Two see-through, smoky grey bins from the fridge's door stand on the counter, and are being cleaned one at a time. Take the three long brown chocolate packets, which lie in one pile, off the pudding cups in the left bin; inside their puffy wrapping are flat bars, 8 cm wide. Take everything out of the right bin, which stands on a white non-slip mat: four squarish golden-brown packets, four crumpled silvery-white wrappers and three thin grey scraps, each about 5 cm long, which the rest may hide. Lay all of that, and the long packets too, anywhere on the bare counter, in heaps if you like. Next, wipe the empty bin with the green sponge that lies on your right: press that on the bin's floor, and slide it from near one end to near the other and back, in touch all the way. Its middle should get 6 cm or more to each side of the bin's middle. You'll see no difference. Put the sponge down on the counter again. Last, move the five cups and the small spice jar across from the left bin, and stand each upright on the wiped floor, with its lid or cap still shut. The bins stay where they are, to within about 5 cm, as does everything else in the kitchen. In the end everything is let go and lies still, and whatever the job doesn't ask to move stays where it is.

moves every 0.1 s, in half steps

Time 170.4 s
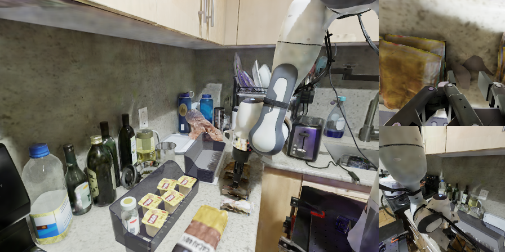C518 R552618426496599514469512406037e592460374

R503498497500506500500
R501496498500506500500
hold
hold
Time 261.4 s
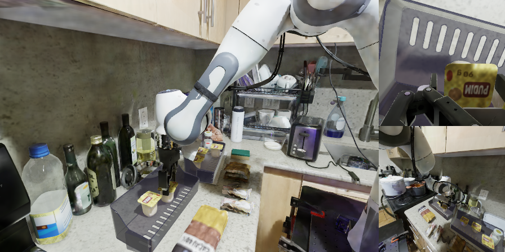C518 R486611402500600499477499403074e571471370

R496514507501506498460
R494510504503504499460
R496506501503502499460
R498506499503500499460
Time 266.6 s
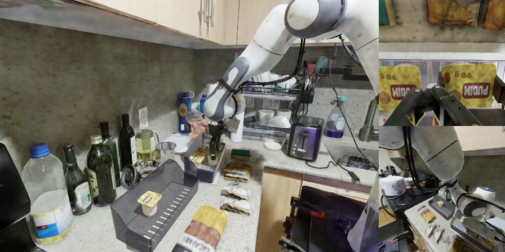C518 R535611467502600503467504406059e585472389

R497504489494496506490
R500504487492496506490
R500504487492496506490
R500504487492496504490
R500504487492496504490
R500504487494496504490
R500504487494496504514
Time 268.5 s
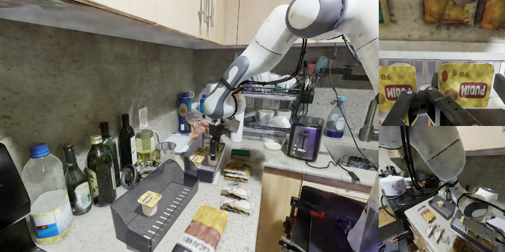C518 R535611466500600500469500405072e587472390

R504502495
R503502497
hold
hold
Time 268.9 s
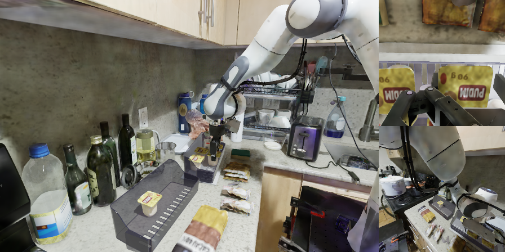C518 R535611465500600499469499405072e587472390

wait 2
R503480499
R505460497
R506420494499502497500
R508386488
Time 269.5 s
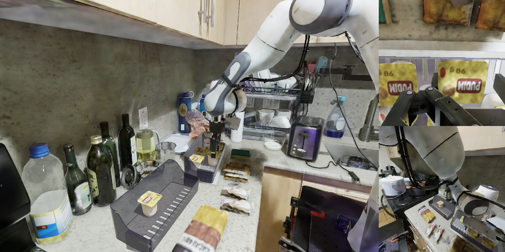C518 R535606465499600499469499405072e588469387

R492382468499502496511
R476390450499504496511
R445430412503508497508
R418464385505512497500
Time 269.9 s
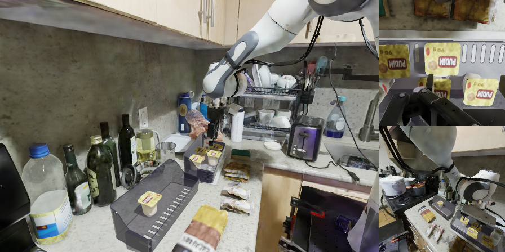C518 R529590458498600498468498405083e592462379

R401492360505514497500
R394504354505516497500
R396508354507516498500
R399506359507516498500
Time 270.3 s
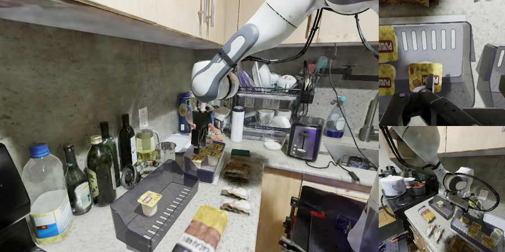C518 R513589434499600498463497407083e590460371

R398508361507516498500
R396508363505516497500
R388512368505512497500
R381516375505510497500
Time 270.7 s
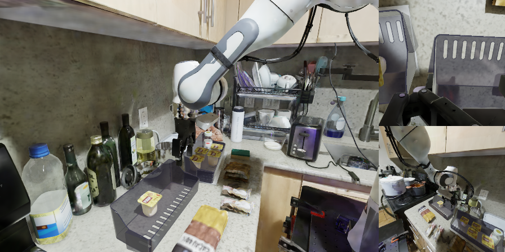C518 R498590411499600497459497409083e585459365

R376522385505508497500
R371528394506506496500
R383532413506506496500
R395532430504506495500
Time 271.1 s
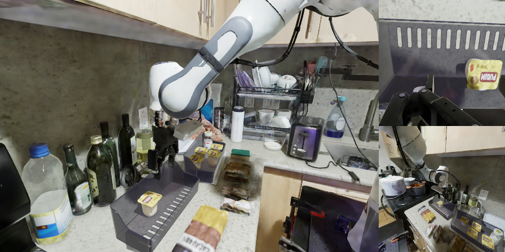C518 R482591392498600498458497409083e579462361

R416528454504506495500
R433524472504504495500
R451520488506504496500
R461516498506504496500
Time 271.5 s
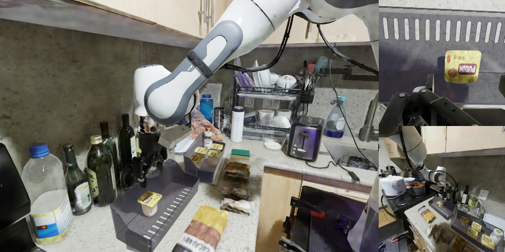C518 R474593386498600498458497409083e574466360

R472514503506504496500
R479512506506504496500
R484512505504504495500
R485512506504504495500
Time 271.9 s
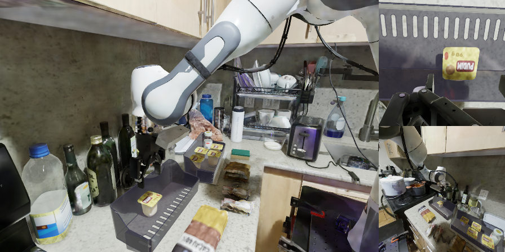C518 R473593386498600498458498409083e573466360

R485514506504504495500
R485514506504504495500
R486514504503504497500
R489510503
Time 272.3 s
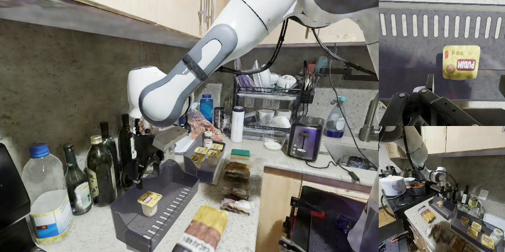C518 R471594386500600499456499410083e571468360

R495506503
hold
R503496503
R503496503
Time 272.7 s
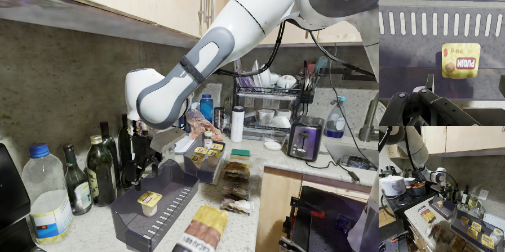C518 R470595386500600499456500410083e570469361

R504496501
R504496501
R504496499
R504496499
R504496499
R504496499
R504496499
R504496499
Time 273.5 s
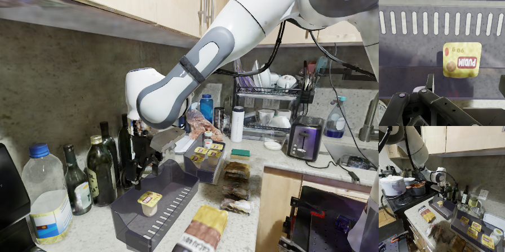C518 R470594386500600500456500410083e570469360

R505498497
R505500497
R505500497
R505502497
